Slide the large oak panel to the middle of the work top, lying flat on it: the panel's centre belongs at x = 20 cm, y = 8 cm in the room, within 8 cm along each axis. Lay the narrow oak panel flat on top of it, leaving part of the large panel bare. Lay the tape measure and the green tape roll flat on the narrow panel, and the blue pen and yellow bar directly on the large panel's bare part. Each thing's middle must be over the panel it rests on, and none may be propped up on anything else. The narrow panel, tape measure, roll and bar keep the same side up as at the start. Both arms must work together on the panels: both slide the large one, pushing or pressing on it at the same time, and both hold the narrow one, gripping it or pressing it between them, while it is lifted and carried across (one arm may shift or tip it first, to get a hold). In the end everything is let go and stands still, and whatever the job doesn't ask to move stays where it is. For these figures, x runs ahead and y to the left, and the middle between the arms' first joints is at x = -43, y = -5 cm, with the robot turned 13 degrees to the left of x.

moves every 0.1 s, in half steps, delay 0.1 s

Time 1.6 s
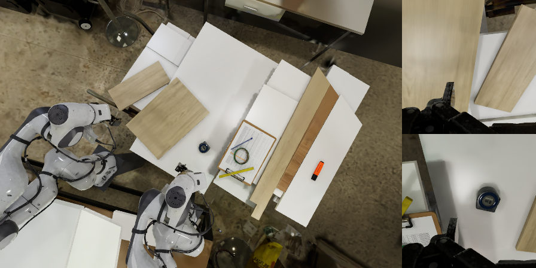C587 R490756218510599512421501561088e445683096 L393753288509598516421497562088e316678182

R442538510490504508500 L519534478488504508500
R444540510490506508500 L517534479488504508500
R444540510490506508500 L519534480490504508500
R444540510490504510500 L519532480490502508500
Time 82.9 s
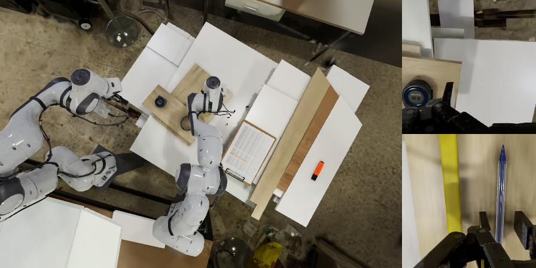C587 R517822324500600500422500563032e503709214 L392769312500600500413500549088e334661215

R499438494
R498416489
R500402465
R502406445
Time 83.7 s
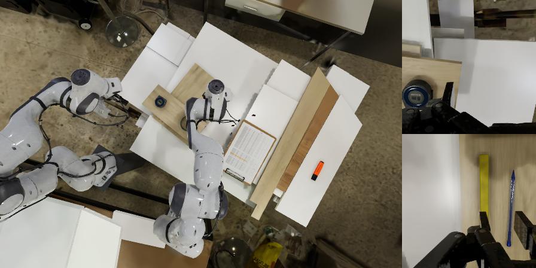C587 R519792307500600499422500563032e500684196 L392769312500600500413500549088e334661215

R505440405
R505440405
R505440405
R505438407
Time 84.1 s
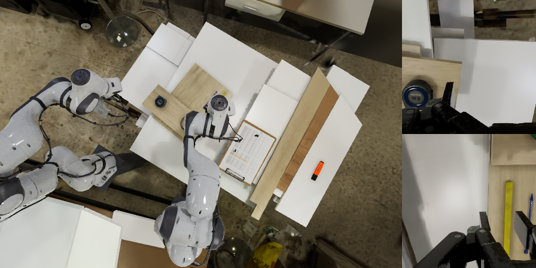C587 R521779287500600500422500563032e493670179 L392769312500600500413500549088e334661215

R503438406
R503438406
R505438405
R507438405
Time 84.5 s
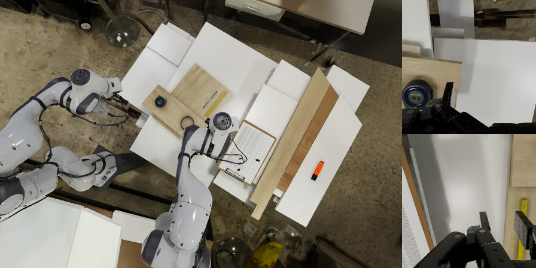C587 R522765268500600500422500563032e482662161 L392769312500600500413500549088e334661215

R505444413
R504448421
R502466447
R501478467
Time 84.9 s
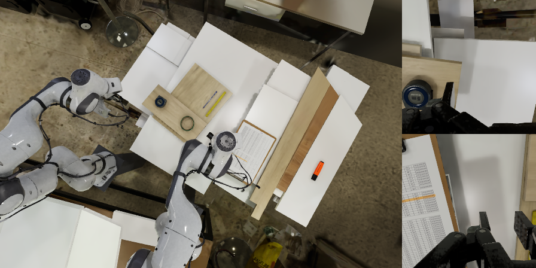C587 R524754250500600500422500563032e471660147 L392769312500600500413500549088e334661215

R500494490
hold
hold
hold
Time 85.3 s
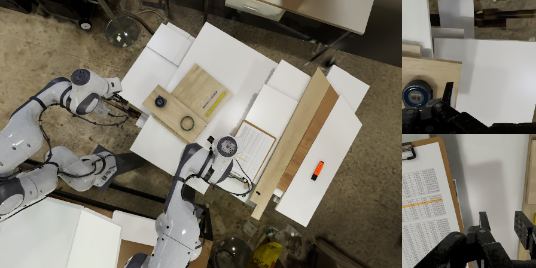C587 R524752248500600500422500563032e468660144 L392769312500600500413500549088e334661215

hold
hold
hold
hold
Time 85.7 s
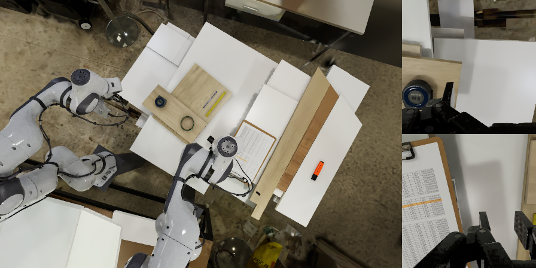C587 R524752248500600500422500563032e468660144 L392769312500600500413500549088e334661215

hold
hold
hold
hold
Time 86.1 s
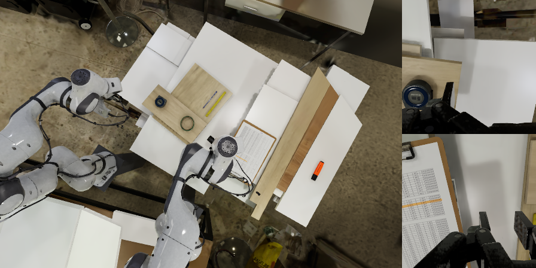C587 R524752248499600500422499563032e468660144 L392769312500600500413500549088e334661215

hold
hold
hold
hold
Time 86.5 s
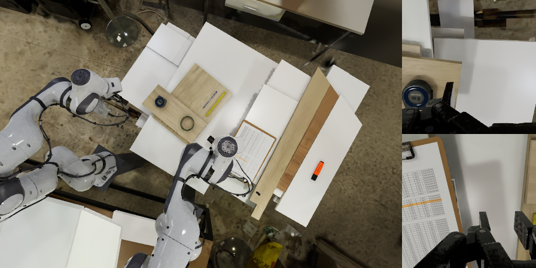C587 R524752248499600500422499563032e468660144 L392769312500600500413500549088e334661215

done
